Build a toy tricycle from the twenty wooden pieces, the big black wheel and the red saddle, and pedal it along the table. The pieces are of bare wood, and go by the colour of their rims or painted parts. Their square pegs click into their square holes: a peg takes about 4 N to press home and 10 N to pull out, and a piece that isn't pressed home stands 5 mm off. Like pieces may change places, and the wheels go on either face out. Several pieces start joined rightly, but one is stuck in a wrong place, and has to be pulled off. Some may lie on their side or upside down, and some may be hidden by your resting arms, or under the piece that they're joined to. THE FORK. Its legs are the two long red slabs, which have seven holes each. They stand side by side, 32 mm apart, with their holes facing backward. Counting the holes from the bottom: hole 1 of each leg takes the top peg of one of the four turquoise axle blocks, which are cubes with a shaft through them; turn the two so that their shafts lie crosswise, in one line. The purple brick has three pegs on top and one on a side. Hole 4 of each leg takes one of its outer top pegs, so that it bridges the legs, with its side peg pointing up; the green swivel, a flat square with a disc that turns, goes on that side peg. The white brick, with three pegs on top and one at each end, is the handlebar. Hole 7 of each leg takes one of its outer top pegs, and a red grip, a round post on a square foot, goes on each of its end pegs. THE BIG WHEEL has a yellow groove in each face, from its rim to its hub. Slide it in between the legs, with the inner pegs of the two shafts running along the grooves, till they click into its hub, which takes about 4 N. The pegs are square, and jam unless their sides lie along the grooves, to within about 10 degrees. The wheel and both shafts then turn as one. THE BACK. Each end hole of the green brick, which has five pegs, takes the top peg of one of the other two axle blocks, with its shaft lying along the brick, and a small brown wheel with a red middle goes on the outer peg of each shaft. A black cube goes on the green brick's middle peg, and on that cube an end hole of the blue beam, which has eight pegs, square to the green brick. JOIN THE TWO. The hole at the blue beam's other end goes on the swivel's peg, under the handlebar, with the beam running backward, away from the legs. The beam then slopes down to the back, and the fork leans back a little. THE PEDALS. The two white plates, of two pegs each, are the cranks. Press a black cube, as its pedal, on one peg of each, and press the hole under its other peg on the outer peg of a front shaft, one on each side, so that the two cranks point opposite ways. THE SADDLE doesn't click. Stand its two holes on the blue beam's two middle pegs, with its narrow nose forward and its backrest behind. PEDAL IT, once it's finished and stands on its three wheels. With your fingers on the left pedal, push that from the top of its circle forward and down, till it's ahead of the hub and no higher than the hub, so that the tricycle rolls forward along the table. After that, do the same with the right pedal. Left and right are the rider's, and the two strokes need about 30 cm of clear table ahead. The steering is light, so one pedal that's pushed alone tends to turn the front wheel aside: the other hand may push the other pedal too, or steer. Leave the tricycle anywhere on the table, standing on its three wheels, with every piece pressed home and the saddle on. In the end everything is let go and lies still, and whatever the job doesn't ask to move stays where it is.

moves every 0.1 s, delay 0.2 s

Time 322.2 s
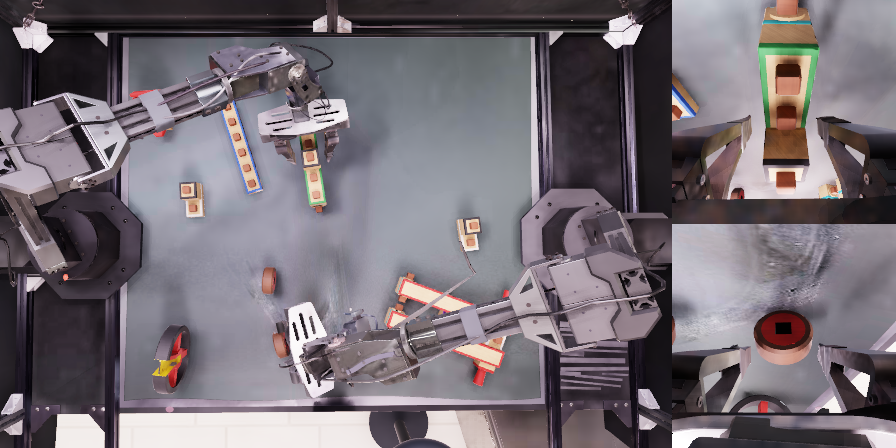C588 R478701197455588486473501596053 L490700283507591459401501484054

R497503500 L502513491
R498502501 L502512491
R497501500 L501511491
R497501499 L501510491
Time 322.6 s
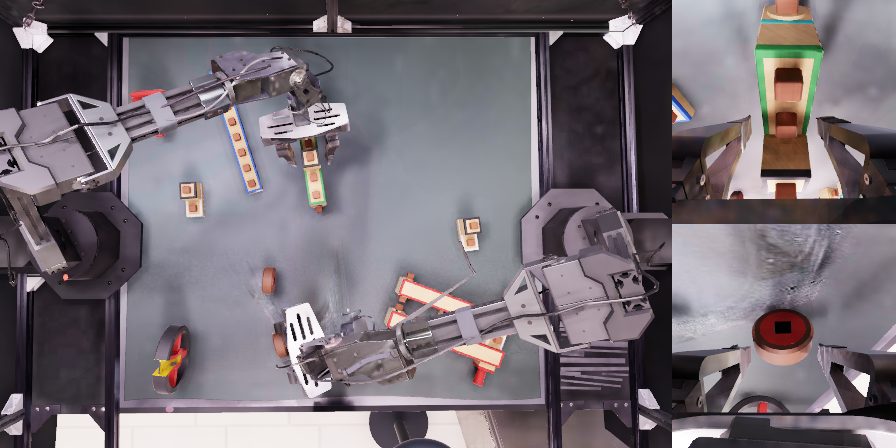C588 R477702196455588486473501596053 L490702282507591459401501484054

R498500500 L501509493
L501506493
L500505493
L500505493
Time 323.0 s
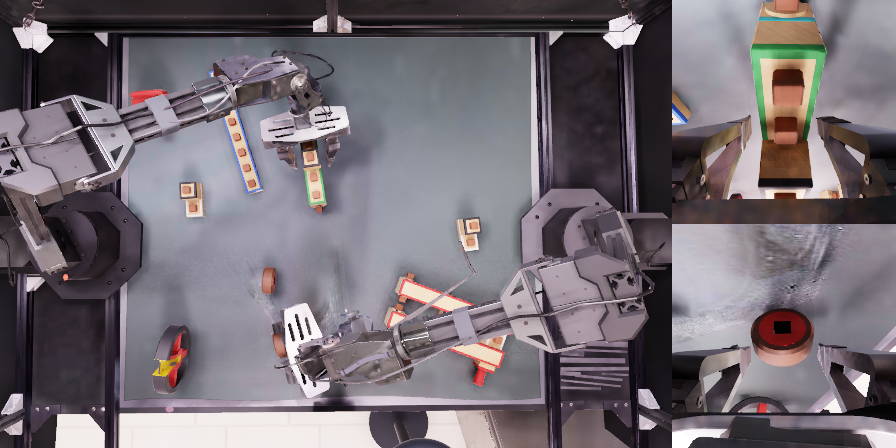C588 R476703196455588486473501596053 L490704282507591459401501484054

L501505494
L501505494
L501505494
L501504494
L501504494
L501504494
L501505494
L501504494
L501505495
L501503497
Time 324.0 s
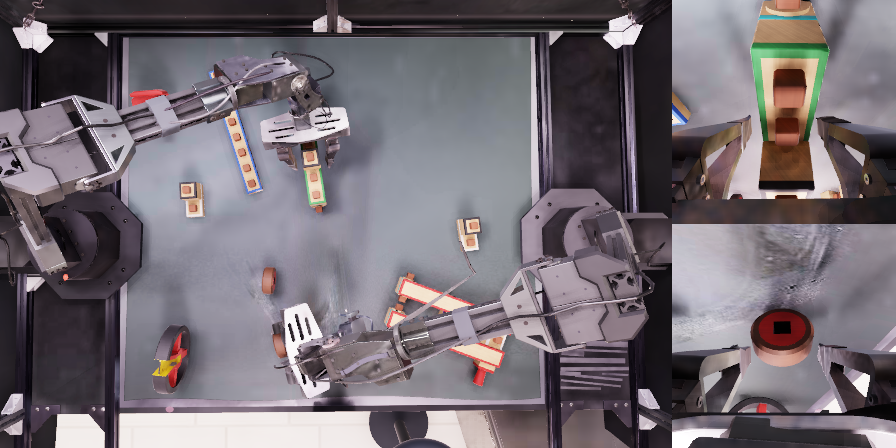C588 R476703196455588486472501596053 L490704281507591459401500484054

hold
hold
hold
R500502500
